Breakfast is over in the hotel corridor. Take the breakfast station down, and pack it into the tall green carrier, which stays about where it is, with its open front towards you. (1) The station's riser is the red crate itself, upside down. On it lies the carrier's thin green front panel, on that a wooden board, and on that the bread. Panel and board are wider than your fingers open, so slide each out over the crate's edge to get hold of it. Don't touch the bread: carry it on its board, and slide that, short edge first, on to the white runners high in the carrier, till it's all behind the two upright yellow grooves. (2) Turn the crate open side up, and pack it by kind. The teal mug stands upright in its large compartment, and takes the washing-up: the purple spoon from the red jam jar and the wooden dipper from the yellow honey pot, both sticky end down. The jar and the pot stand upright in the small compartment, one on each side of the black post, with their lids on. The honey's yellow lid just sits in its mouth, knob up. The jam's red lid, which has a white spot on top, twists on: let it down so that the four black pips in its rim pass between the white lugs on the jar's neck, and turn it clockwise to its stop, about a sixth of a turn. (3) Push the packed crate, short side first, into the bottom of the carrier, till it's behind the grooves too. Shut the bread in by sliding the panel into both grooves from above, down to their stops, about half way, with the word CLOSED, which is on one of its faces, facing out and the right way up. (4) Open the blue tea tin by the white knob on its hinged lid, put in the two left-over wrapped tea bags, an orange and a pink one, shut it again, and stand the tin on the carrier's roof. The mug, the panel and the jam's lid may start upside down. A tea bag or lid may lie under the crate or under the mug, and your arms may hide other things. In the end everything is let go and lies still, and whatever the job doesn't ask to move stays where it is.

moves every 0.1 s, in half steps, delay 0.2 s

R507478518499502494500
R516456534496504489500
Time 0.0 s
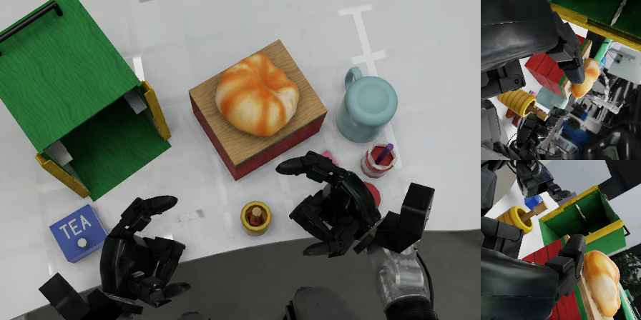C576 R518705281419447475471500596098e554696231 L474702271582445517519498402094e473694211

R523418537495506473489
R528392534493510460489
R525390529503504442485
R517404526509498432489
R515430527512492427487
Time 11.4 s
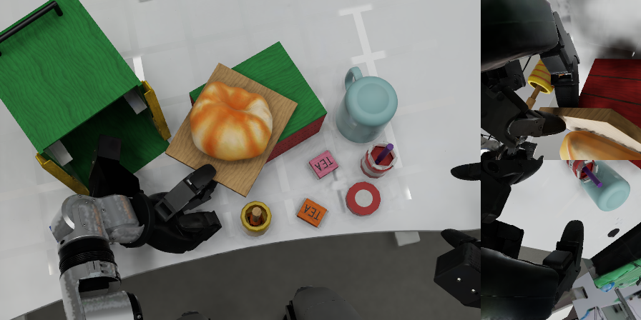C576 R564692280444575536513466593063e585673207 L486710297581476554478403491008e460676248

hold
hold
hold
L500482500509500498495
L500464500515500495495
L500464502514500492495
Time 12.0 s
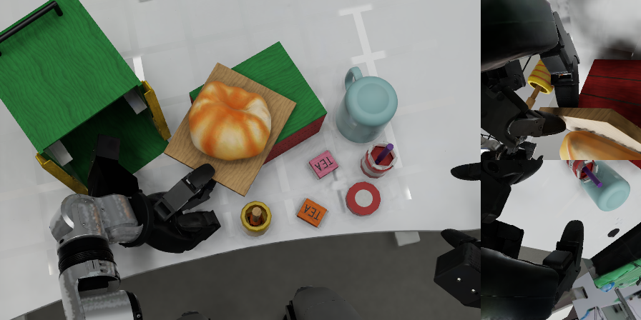C576 R564692280444575536513466593063e585673207 L486710297581477554478403491008e460676248

L501470506509498494495
L501488504
L501490504
L502494502
L502494500
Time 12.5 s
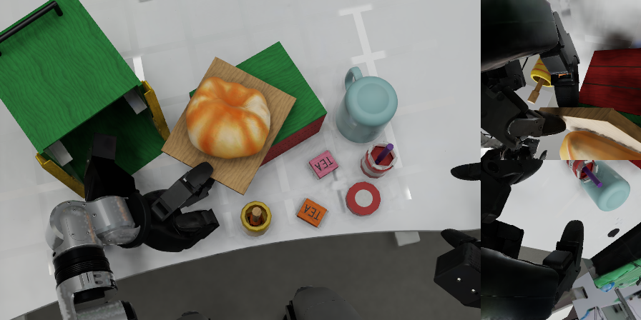C576 R564692280444575536513466593063e585673207 L485707297581473553477404486008e459679245

L502496500
hold
hold
hold
hold
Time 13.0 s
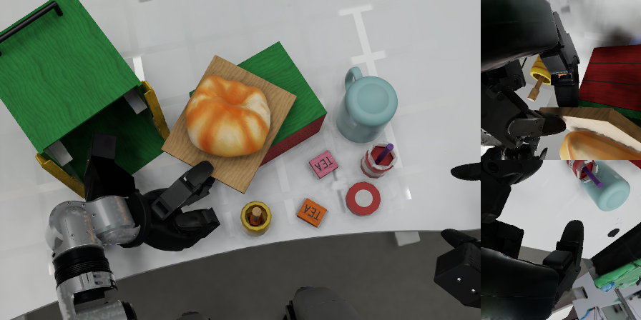C576 R564692280444575536513466593063e585673207 L485706297580472553476404485008e460680244

hold
L505500497502492500495
L509500496504484501495
L513492494510470500495
L511486496512460502495
L511482486513452505495
L512480480513450507495
Re500500498 L505482487511466506495e552522443
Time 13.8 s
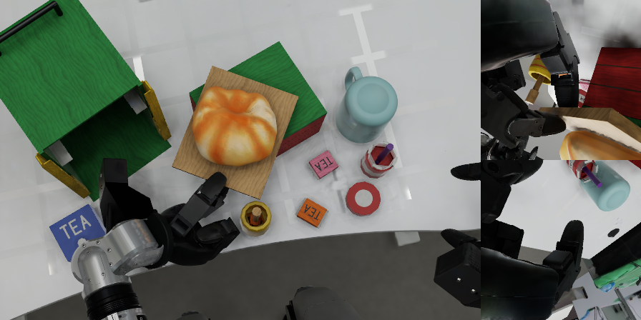C576 R564692280444575536513466593063e585673207 L490708293570470565478405480008e468690233

Re500500498 L498486498507484507495e513506474
Re500500498 L502498502503498507495e487500491
Re500500498 L511500498e487500493
L516498483502492500495
Re500500498 L514498482500492500495e516504470
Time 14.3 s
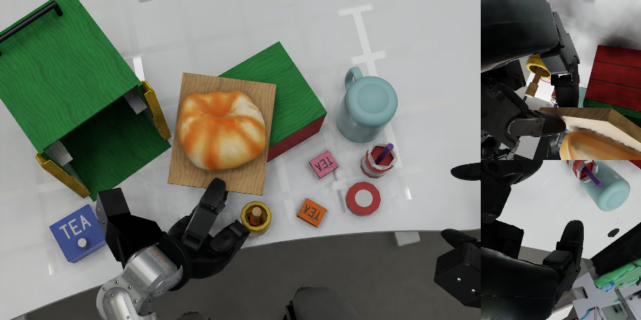C576 R564692280444575536513466593063e585673207 L490705291556468576486405471008e477694223

Re500500498 L508496489502494502495e504502478
Re500500498 L504500499e485500493
Re500500498 L506500499e483500493
L513498484500490500495
Re500500498 L511498484500490500495e514502470
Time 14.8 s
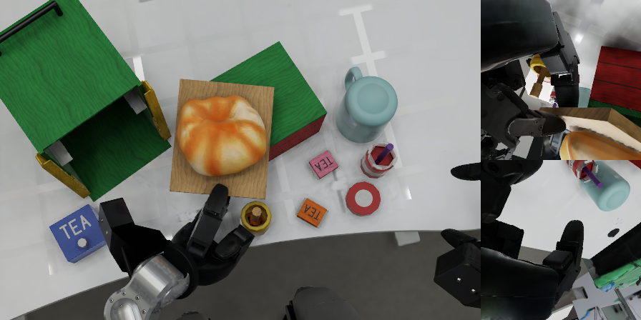C576 R564692280444575536513466593062e585673207 L490705289553468579488405470008e477695219

Re500500498 L506498489502492502495e502500478
Re500500498 Le483498493
L502498478498490502495
Re500500498 L504496476498490500495e506500467
Re500500498 L503494484500494500495e499498475
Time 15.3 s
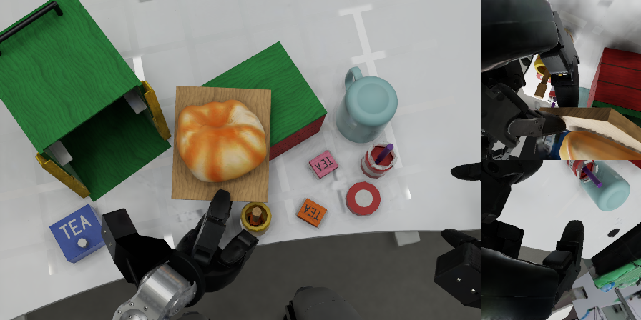C576 R564692280444575536513466593062e585673207 L491705286549468582490405469008e477695214

Re500500498 L504496499e481498492
L502498478500490502495
Re500500498 L502496478500490500495e510496467
Re500500498 L503496484500492502495e503496476
L489496482497488504495
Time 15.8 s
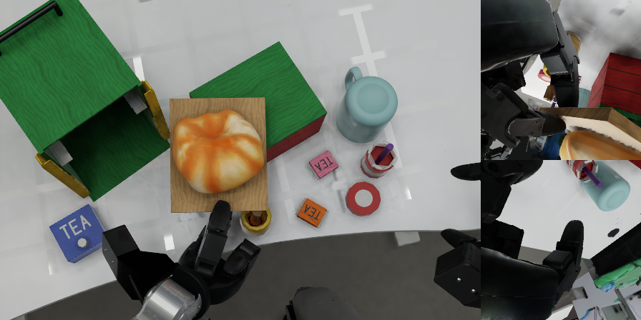C576 R564692280444575536513466593062e585673207 L491704282543469585492405470008e477695209

Re500500498 L492500480497490504495e501494474
L481496472496482501495
Re500500498 L489496482497490504495e503494474
Re500500498 L492500486497494504495e494494480
L479502492498482502495
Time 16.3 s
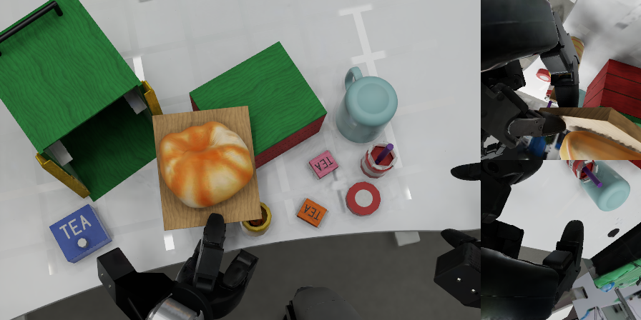C576 R564692280444575536513466593062e585673207 L489703278535470589495405470008e479693203

Re500500498 L483502493498482500495e503494482
Re500500498 L489500496500486500495e497496485
L477502494499480504495
Re500500498 L481504492498482502495e503494482
Re500500498 L487502493500486502495e496496487
